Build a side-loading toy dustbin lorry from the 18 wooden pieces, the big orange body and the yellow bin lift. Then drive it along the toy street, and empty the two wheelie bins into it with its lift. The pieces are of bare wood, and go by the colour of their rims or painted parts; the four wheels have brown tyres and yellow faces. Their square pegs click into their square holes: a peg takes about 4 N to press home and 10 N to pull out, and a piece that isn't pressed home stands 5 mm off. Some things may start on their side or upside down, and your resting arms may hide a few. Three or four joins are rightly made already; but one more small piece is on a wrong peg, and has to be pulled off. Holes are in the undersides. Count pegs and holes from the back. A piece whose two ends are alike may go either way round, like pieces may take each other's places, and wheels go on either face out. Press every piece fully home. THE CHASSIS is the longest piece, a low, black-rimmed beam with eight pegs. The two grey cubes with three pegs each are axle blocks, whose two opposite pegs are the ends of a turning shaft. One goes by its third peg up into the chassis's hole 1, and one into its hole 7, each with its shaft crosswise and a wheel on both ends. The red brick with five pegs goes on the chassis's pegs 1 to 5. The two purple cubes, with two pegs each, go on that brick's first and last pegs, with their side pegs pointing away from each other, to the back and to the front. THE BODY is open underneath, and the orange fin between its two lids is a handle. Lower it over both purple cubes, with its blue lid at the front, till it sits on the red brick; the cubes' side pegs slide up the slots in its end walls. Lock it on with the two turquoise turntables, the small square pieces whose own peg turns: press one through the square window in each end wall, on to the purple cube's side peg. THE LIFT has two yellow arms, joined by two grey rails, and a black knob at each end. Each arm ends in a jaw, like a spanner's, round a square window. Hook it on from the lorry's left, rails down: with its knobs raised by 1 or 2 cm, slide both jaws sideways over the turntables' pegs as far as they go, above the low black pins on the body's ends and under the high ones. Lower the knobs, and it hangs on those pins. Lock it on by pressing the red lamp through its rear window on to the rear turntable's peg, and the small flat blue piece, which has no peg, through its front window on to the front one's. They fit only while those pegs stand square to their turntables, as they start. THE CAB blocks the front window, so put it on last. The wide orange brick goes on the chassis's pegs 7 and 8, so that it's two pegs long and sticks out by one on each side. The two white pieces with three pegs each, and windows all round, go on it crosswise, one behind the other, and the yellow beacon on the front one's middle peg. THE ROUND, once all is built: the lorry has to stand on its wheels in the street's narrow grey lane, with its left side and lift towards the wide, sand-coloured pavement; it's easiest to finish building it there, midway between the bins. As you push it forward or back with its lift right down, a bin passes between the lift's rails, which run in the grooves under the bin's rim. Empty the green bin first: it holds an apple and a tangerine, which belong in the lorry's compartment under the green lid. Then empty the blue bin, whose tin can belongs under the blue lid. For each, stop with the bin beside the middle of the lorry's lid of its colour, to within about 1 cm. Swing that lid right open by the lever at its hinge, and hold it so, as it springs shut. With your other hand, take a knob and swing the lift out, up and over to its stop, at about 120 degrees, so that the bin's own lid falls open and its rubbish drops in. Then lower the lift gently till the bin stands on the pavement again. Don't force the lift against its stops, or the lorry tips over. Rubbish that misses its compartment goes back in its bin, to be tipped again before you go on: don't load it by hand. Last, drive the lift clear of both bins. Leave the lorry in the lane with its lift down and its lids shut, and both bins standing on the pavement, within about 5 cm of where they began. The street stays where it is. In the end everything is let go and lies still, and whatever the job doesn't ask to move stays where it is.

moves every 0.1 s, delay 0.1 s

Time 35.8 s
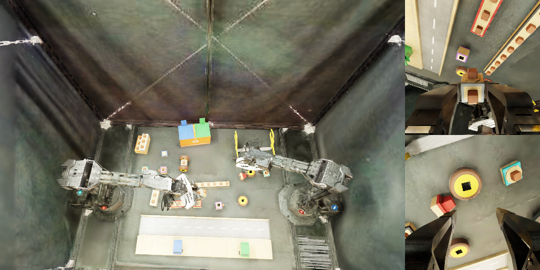C564 R561790338521598496596479481051 L495770305554584501536478409031

R495503513501512500500 L501492499
R497503511500510500500 L501492499
R499504507500506501500 L501492497
R499506504500503501500 L501493498
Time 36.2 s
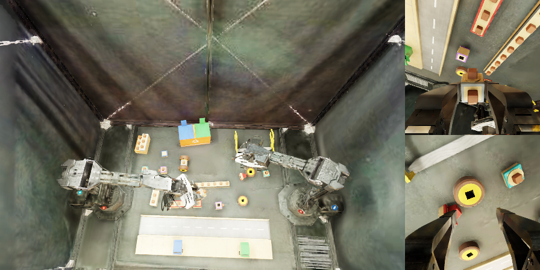C564 R560791341521598494594479472051 L495770305554584501536478409031

R499508502 L501493499
R501509501 L501492498
R503510500500502499500 L501492498
R505512499499503498500 L501492498
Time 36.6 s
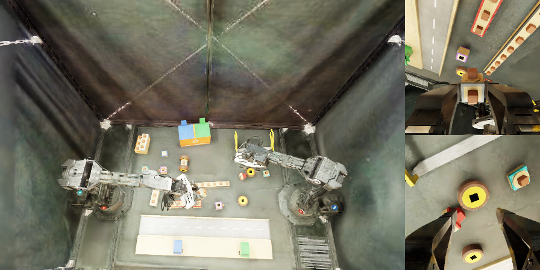C564 R559794342520598495594480471051 L495770305554584501536478409031

R503508500 L500492499
R503505500 L501492498
R504503500 L501495498
R503502500 L501495499
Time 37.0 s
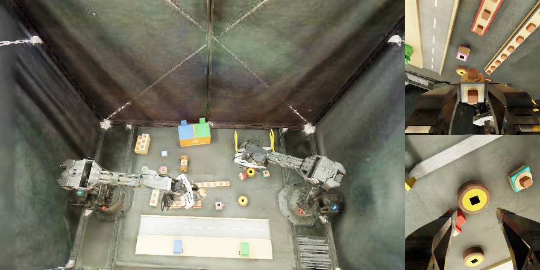C564 R560796342520598494593479470051 L495769305555584501536478409031

R503502501 L501495498
R504502500 L501495499
R503502500 L501495498
R502502501 L501494498
R503502500 L500495498
R503502500 L500495499
R503502500 L501494499
R503502500 L500496498
R503502500 L501495498
R503502500 L501495499
R503502500 L501495498
R502501500 L501496499
L501495498
R502501500 L501495498
L500495499
L501495499
L500496498
R502501500 L500496499
L500495499
L501495499
L501495499
L501496498
R500508499500499500500 L501495499
R499516498 L501495499
R498517498 L501495499
R499515499 L500496499
